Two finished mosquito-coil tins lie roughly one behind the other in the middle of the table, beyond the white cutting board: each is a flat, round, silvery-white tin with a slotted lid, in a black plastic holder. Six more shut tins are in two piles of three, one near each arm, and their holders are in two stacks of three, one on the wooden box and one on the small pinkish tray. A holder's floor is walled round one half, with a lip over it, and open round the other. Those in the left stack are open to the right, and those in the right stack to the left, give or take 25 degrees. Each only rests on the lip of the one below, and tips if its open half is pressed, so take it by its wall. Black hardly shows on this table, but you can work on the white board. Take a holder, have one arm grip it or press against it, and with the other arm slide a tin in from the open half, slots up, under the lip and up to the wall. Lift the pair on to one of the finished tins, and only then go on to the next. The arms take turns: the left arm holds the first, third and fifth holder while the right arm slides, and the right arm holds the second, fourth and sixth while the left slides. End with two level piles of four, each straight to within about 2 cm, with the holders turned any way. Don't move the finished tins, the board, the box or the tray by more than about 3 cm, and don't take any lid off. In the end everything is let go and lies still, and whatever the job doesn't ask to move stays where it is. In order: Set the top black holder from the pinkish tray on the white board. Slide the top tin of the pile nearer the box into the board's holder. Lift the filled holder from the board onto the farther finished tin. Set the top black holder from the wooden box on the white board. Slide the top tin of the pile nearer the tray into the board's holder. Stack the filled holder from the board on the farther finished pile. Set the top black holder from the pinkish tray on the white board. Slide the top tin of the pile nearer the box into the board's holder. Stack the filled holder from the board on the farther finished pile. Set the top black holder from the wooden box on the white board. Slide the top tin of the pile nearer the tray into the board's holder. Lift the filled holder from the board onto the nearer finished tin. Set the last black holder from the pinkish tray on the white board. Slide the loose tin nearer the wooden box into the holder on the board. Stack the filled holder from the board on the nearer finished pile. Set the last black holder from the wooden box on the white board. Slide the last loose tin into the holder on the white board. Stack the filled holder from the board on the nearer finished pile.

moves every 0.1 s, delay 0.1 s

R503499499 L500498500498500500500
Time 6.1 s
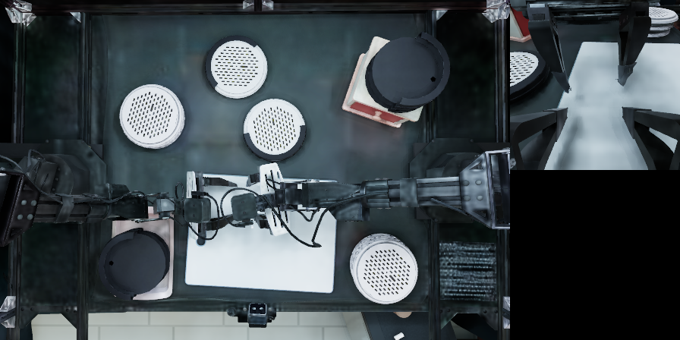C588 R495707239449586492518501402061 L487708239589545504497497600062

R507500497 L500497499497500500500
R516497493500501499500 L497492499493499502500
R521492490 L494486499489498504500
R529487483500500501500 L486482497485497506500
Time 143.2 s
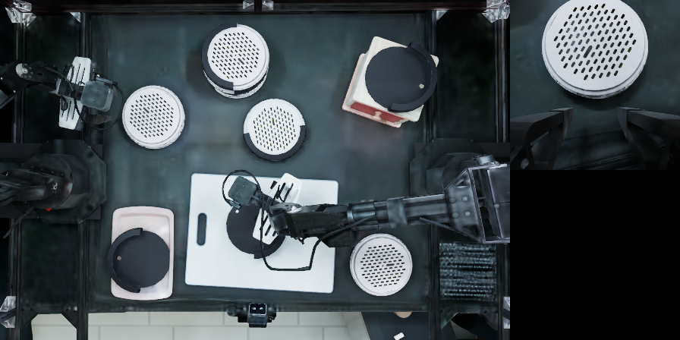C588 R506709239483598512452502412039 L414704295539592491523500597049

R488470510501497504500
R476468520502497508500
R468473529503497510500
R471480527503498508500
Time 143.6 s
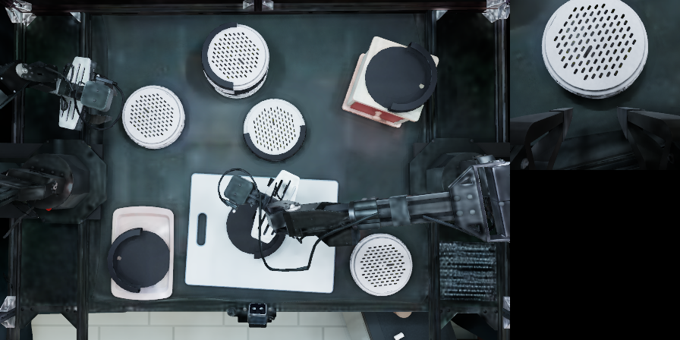C588 R503704242480597513456503410039 L414704295539592491523500597049

R471486528502498508469
R468493530502497507469
R465495533503497507482
R475496525502499505500
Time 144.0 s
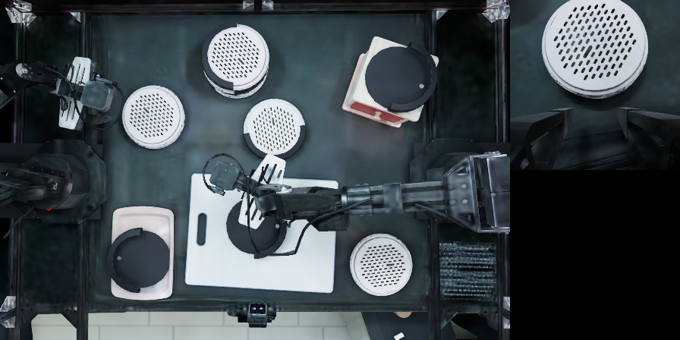C588 R493701250472595515459502409007 L414704295539592491523500597049

R475495524502499506500
R471495526502497507500
R465495532503497508500
R476495527502499506500
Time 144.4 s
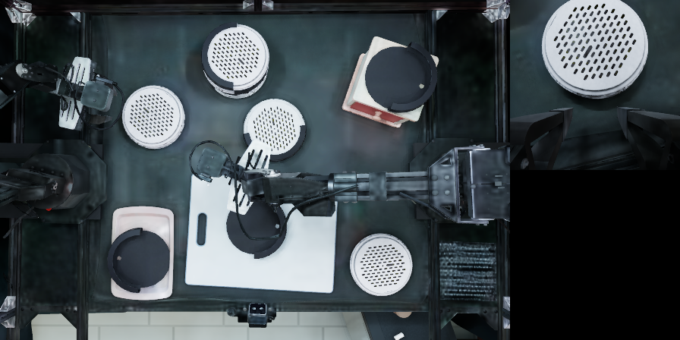C588 R485701258466593516462502407006 L414704295539592491523500597049

R475494526502499506500
R471494527502498507500
R466494532502497508500
R476493526501499506500
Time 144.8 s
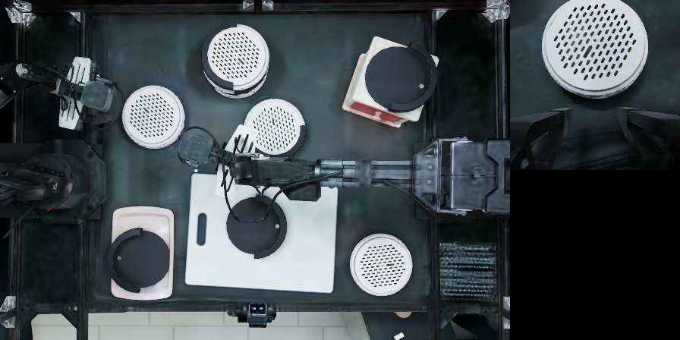C588 R477701265460590517465503406006 L414704295539592491523500597049

R476493527501499506500
R471492528502498507500
R468493531502497508500
R477492526501499507500
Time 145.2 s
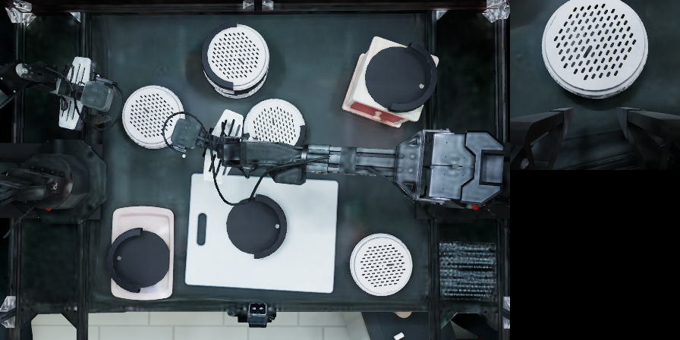C588 R469702273455588517469503405006 L414704295539592491523500597049

R481495523501500506500
R481496519501499505500
R481497517501499505500
R484495517501500505500
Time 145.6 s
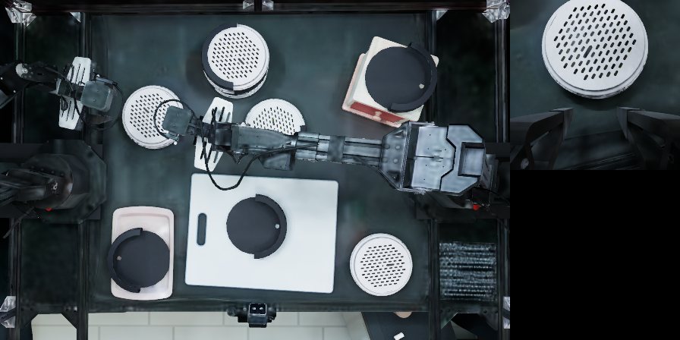C588 R463703279451586517470502405006 L414704295539592491523500597049

R487495517501500505500
R490494514501500504500
R490493512501500504500
R491493511501500504500
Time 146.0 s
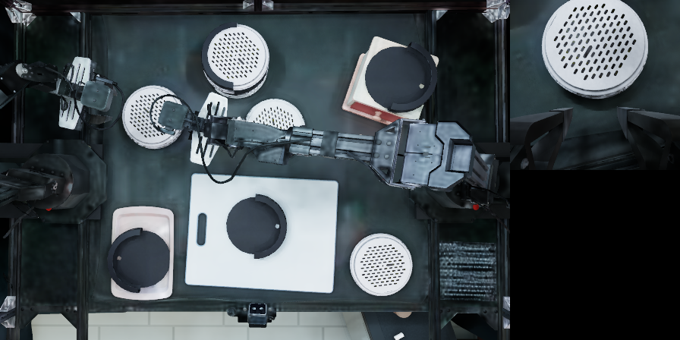C588 R460705282449584517471502404006 L414704295539592491523500597049

R491495511501500504500
R491495511500500504500
R492496512500500503500
R493493510500501503500
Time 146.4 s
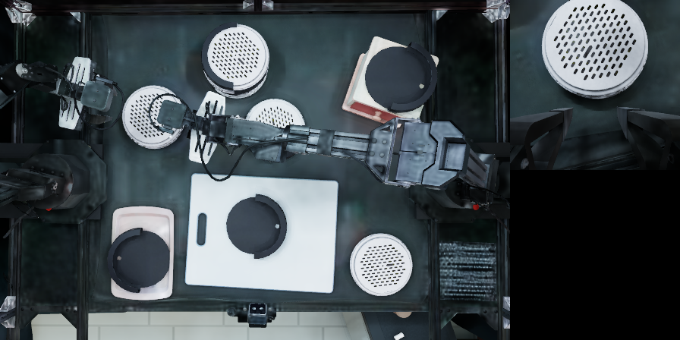C588 R459706283448584517472502404006 L414704295539592491523500597049

R495492509501501503500
R495490507501501503500
R496490507
R496491506
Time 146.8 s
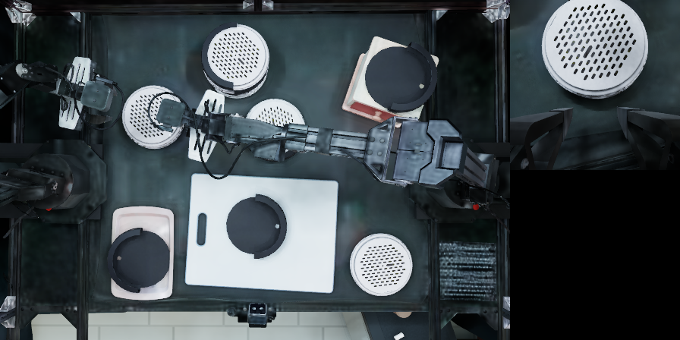C588 R458707284448583517472503404006 L414704295539592491523500597049

R496490507500501503500
R497492506
R498494505
R498494503
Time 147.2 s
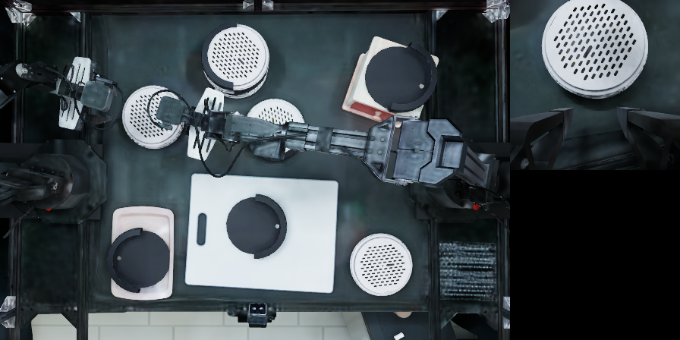C588 R458706285447583518471502404006 L414704295539592491523500597049

R499495500
R500497500
R500497500
R499496499
R499496499
R500497500
R500497500
R500498500
R499497499
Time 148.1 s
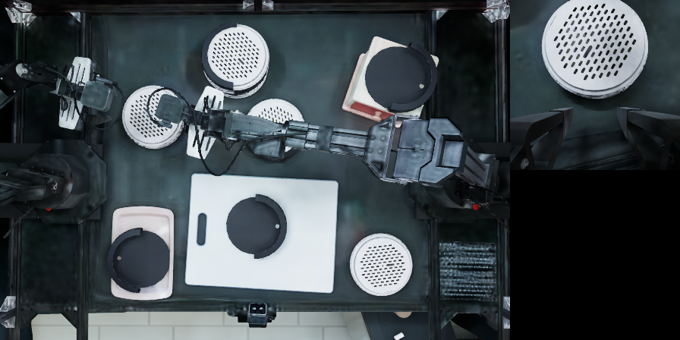C588 R457705286446582518471502404006 L414704295539592491523500597049

hold
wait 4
R500510500 L500510499
R500518500 L501518500
R502522500 L500519500
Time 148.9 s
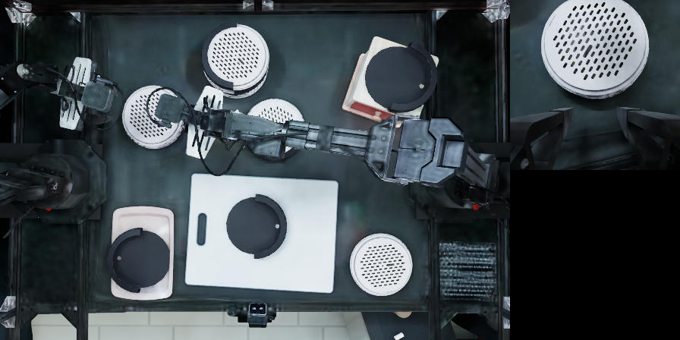C588 R457704286445581518471502404006 L414706295539592491523499597049

R504526500 L500515500
R505527499499501496500 L500509499
R506525498499501496500 L500504499
R506522499499501496500 L500502499
